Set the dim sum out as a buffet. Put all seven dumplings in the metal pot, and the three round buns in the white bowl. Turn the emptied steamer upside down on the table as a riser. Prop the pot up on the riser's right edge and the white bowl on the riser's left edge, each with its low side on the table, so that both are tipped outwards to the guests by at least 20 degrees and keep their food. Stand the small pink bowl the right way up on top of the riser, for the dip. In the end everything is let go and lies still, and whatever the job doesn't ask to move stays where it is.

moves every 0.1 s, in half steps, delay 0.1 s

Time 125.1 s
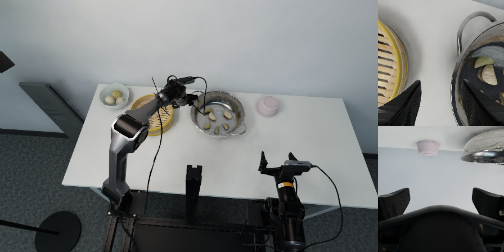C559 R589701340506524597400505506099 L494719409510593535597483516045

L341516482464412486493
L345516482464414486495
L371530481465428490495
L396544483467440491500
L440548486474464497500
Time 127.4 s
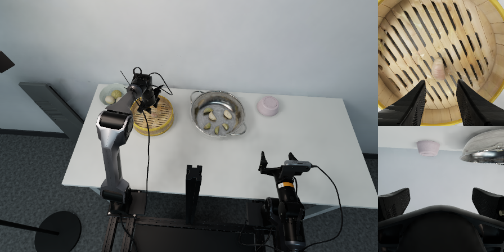C559 R589701340506524597400505506099 L458726407501600509559492580036

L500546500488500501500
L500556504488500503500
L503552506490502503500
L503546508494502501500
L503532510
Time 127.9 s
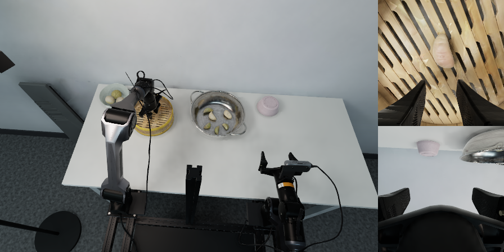C559 R589701340506524597400505506099 L458738405500600499559501581036

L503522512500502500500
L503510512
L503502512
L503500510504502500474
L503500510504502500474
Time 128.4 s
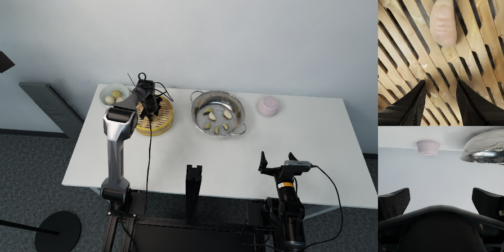C559 R589701340506524597400505506099 L458741405500600497559503581029

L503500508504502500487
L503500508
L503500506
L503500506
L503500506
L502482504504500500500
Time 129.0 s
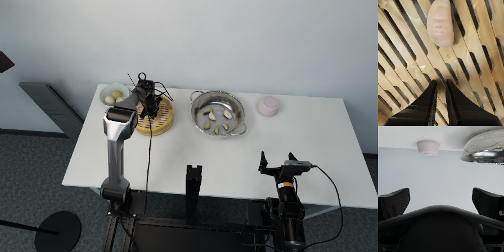C559 R589701340506524597400505506099 L458741406500600497559502581010

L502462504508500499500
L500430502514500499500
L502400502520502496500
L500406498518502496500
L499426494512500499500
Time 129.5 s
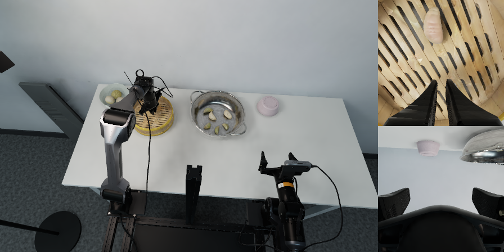C559 R589701340506524597400505506099 L459731408502600507559494580010

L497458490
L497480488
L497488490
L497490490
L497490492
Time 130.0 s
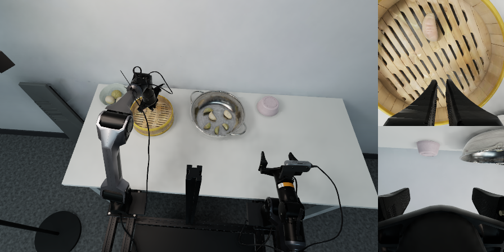C559 R589701340506524597400505506099 L459725408502599510559490580010

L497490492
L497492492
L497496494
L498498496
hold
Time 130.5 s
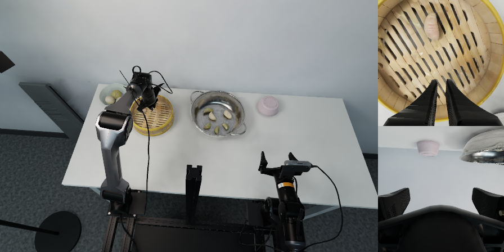C559 R589701340506524597400505506099 L459724408502599510559490580010

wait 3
L487496509502496500506
L476492517504494500506
L447494532506486497518
L424496544508480499515
L424508546506480499515
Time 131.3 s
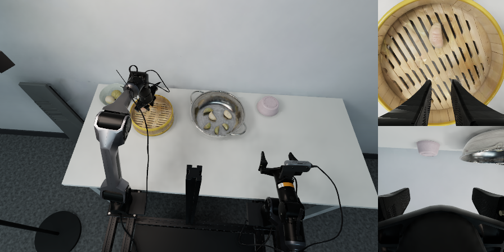C559 R589701340506524597400505506099 L453723409502599511555490583025

L436520541502482498509
L461522528500490500505
L480518518
L495510513
L497504512
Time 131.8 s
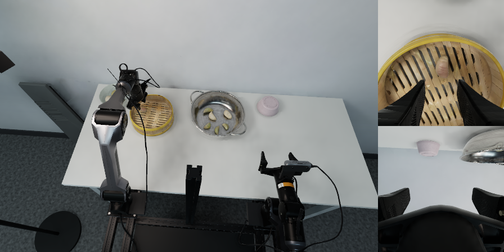C559 R589701340506524597400505506099 L444726414500599511548490587037

L497502512
L497502512
L497502512
L497502510
L499500508
L498500504
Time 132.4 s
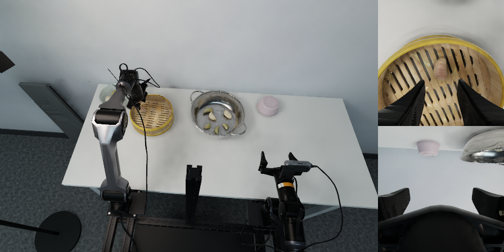C559 R589701340506524597400505506099 L443726415500599512547489587037

hold
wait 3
L502514502496500498500
L504528504494500499500
L504548504490500499500
L504560502486500499500
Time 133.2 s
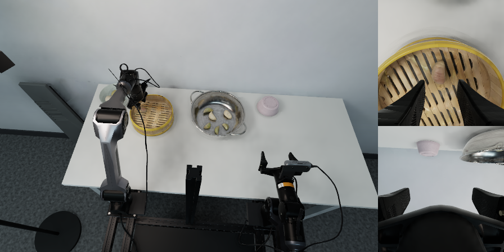C559 R589701340506524597400505506099 L443729416500599511547490588037

L506558499486502499500
L506552497488502501500
L506536495492502501500
L506526497494502501500
L508514499
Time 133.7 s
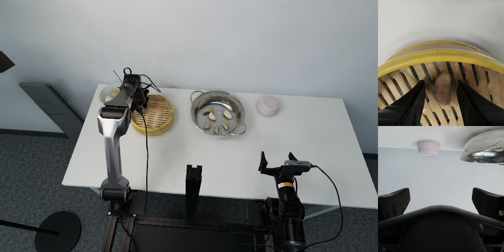C559 R589701340506524597400505506099 L443740416500600503547498588037

L508506499
L506500499498500498472
L506500499498500498472
L508502497498502500485
L507502493498502500490
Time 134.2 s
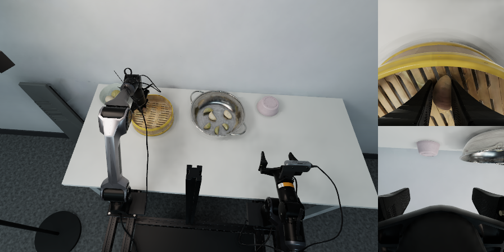C559 R589701340506524597400505506099 L443741417500600503547498588020

L506500495498500500490
L506500495498500500490
L503482494502500500490
L504462496508502499490
L502432496514500499490
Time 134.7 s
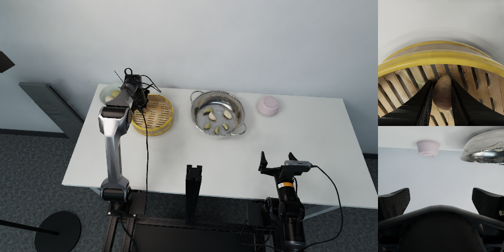C559 R589701340506524597400505506099 L443740416500600503547498588020

L500406498522500498490
L500412500520500498490
L500430500518500498490
L500462502510500499490
L500484500
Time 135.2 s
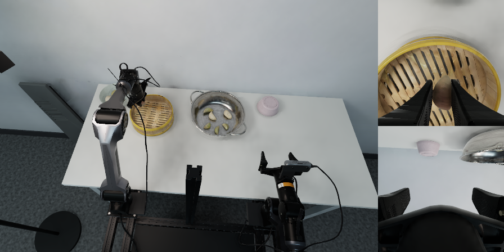C559 R589701340506524597400505506099 L444725416501599514547488587020

L500494500
L500494500
L500494500
L500496502
L500496502
hold
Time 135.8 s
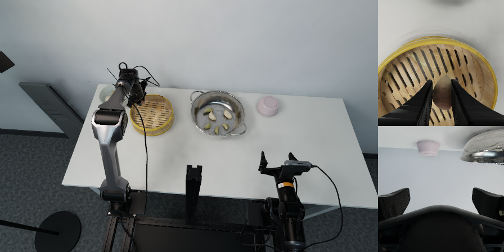C559 R589701340506524597400505506099 L444724416501599515547487587020

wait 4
L522496502504506500490
L544490501508514499490
L593482504514528499490
L633478506520538500490
L664484509522546500490
L674492510524550498490
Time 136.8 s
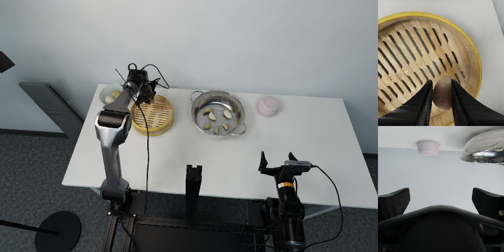C559 R589701340506524597400505506099 L459721417505597523560479577020

L676500510524552500490
L676502512526552499490
L678504514526552499490
L679500516528552499490
L677500516528552499490
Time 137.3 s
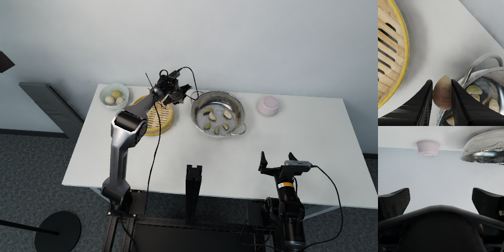C559 R589701340506524597400505506099 L496721418518592535583467545020

L674500514528552499490
L672508512528550499490
L670516513528550499490
L644538513524540500490
L616558514518534500490
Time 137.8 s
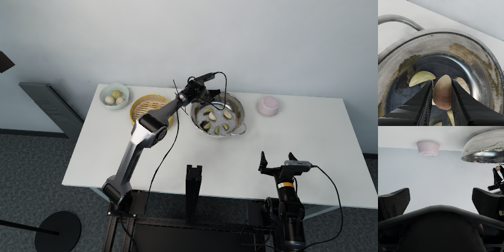C559 R589701340506524597400505506099 L532723420533584542592461506020

L574578514512520501490
L544588518506510499490
L524578518
L518566518506500497490
L516544514506500495490
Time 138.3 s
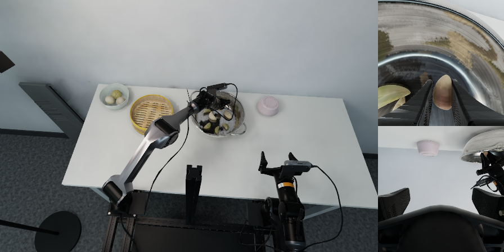C559 R589701340506524597400505506099 L544741422537583542592462493020

L514526515506500495490
L509512509
L507504507
L507490505504500498514
L507484505504500498510
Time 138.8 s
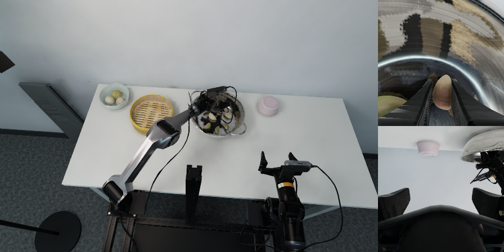C559 R589701340506524597400505506099 L545746424538582543592461493022

L506486503504500498505
L504490504
L504490504
L504490504
L504490504
L504490504
L504492504
L504492504
L502492502
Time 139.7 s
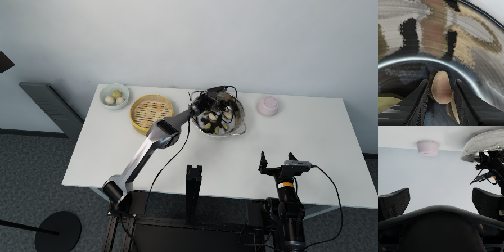C559 R589701340506524597400505506099 L546745424539581544591460493030

L502496502
hold
hold
hold
L500504498
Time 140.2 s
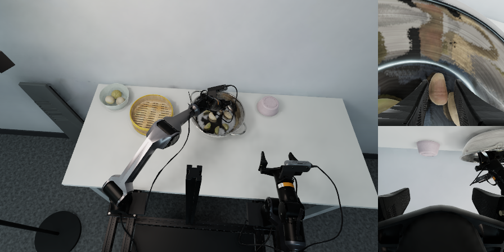C559 R589701340506524597400505506099 L546743424540580545591460492030

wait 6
L496480496
L493456493
L480422484498502502500
L469396475498502504500
L438394462499508510500
L413404453502512516500
L378440444502518522500
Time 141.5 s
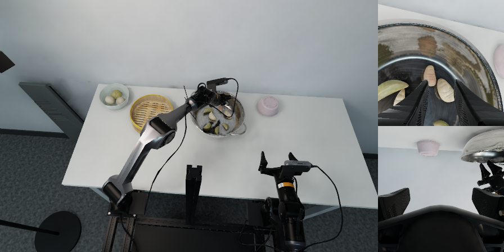C559 R589701340506524597400505506099 L541725419539581544592461489030

L353468441503520526500
L343492438505520526500
L341502438507522525500
L343506438506522523500
L343506438506522523500
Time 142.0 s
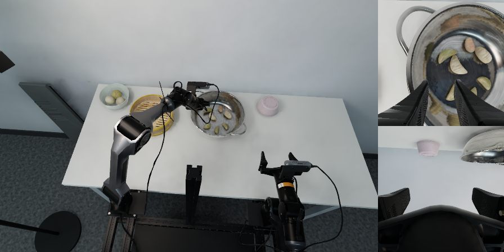C559 R589701340506524597400505506099 L511718406530586541594479475030

L345506438506522523500
L347508437506522523500
L374518449506520519500
L400528462506516516500
L442534480503510510500
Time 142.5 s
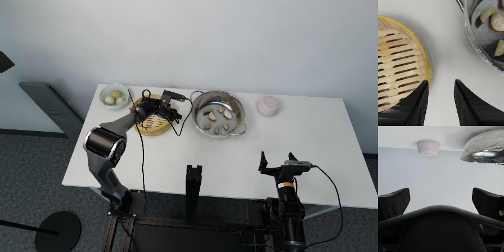C559 R589701340506524597400505506099 L481720393523588540591495459030

L469538493501504506500
L488526499
L492518501
L492514499
L494514497
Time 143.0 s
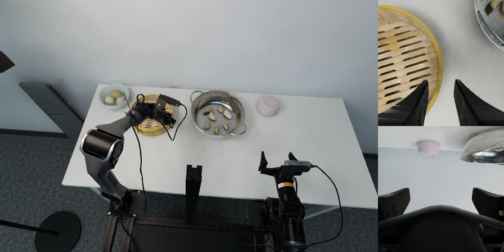C559 R589701340506524597400505506099 L476723392522588542590499456030

L492514497
L492514497
L494512497
L498506496
L498502498
